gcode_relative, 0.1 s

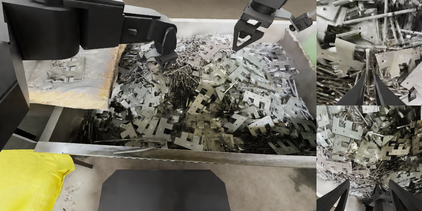R 588 -214 245, 5 7 -100, -85 52 -1, 66. L 659 1 67, 0 0 -100, 89 46 0, 15. Base. Camera 219 23 503, 51 0 -86, 0 -100 0

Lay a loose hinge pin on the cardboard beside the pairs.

T1 G91 G1 X0.0 Y0.0 Z0.0 A0.0 B0.0 C0.0 S65.9
T2 G91 G1 X0.0 Y0.0 Z0.0 A0.0 B0.0 C0.0 S14.3
